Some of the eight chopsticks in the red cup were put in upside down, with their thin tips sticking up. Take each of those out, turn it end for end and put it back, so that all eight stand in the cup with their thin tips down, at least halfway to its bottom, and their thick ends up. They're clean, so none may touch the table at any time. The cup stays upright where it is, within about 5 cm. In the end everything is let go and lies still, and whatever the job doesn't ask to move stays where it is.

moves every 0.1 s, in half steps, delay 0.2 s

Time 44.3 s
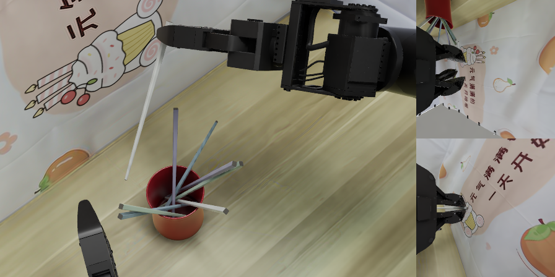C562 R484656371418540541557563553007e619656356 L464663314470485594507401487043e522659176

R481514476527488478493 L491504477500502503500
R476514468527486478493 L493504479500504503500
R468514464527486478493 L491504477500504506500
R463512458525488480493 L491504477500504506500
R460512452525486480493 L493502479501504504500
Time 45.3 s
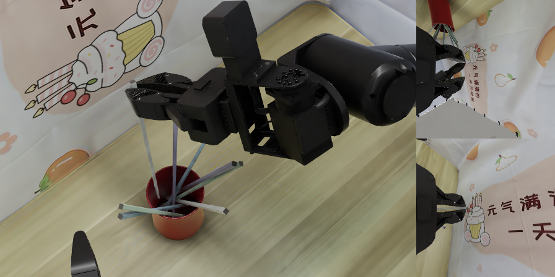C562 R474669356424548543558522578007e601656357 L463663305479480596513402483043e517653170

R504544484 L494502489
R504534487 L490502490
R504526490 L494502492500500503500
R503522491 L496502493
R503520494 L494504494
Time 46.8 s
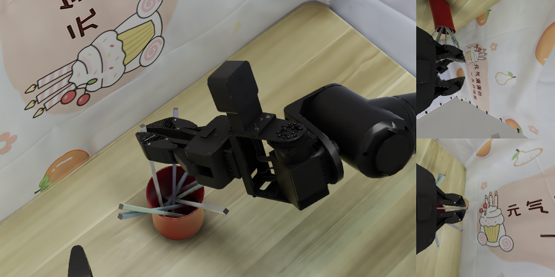C562 R475686350424549543558522578007e606662349 L463663302483478596515403481043e515651169

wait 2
R501498501500500500514
R503498500500500500507
R507496496500500500517
R510494493500500500512
R524484484500498500509
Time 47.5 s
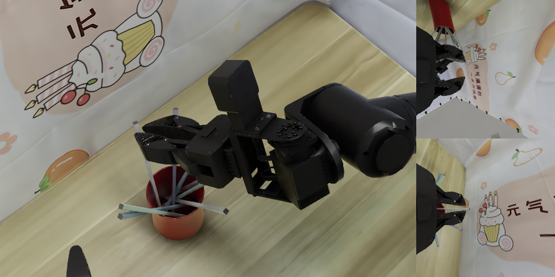C562 R476685350424549543558522578016e607662349 L462663302483478596515403481043e515651169

R538476478
R552470478492506500507
R559468482483514500507
R558468484480516500505e531512471 L500500500499498501500
R562482491476518502500e539516463
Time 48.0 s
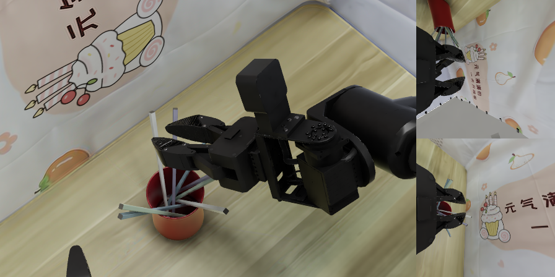C562 R486679346426551544562526574029e613662348 L462663302483478596515403481043e515651169

R569492495470522502500
R545500499482514499500
R534512505483514500500
R543526514475522500500 L500500500500498500500
R538540515472522498500e529514453
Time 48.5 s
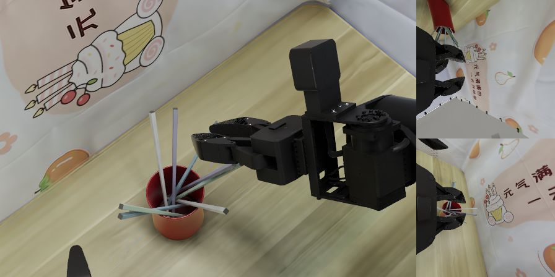C562 R498677346432558544571538559030e621664342 L462663302482479596516403481043e515651169

R521540515476520499500e515516453
R513534513480516500500
R503528508484512499500
R494522509487510499500
R492518506490508499500
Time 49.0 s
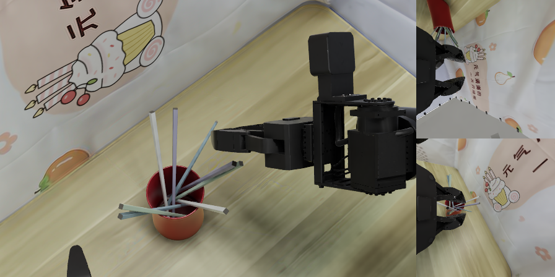C562 R504685349439567542579548537030e625667334 L462663302481479596516403482043e516651169

R493512507494506500500e491510477
R494510506494504500500e493510476
R497512503494504500500
R497510503494504500500
R496510501494504500500
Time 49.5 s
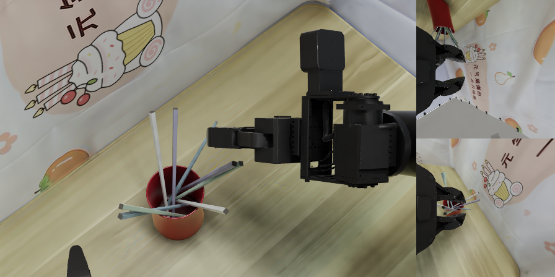C562 R503689351442571541582550528030e623669329 L462663302481479596516403482043e516651169

R494510503494504500500
R496506501
hold
hold
hold
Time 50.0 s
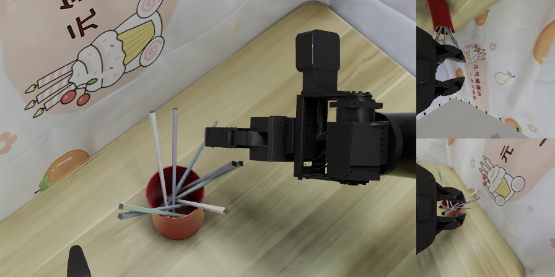C562 R502691352443572540582551525030e622669328 L462663302481479596516403482043e516651169

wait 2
R492512509504492507500 L497500497
R482524519507486513500 L496500496
R490532519504492504491 L496500493
R490526513500498500491 L494502492
R492512506500500500478 L494502492499498501500
R496506501500500500482 L491500492
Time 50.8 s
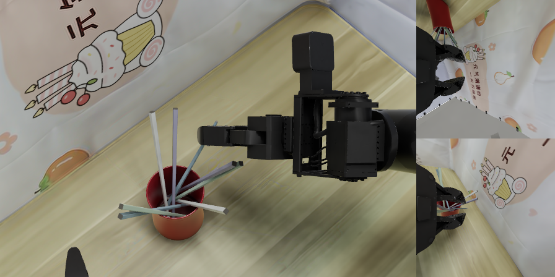C562 R499695354437567538578555531027e625668330 L462663301481479596516403482043e516651168

R497502500500500500481 L491500489
R499502501500500500490 L490500487
R503492503 L489502486
R509486506 L487500485501500501500
R520462517 L487502482
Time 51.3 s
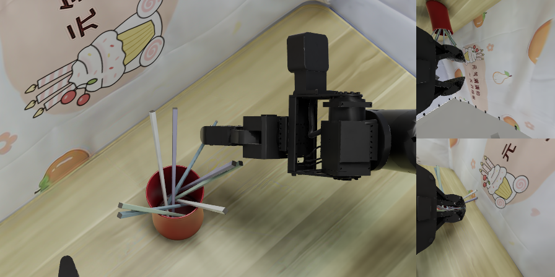C562 R498696355437568538578555531004e624668331 L460663298480479596517403482043e515650167

R529446525 L488504480500500503500
R526446525 L490502485
R526446525e514490514 L498504493499500504500
R530442526e514488517 L508504500500498506500
R533436532 L510502501
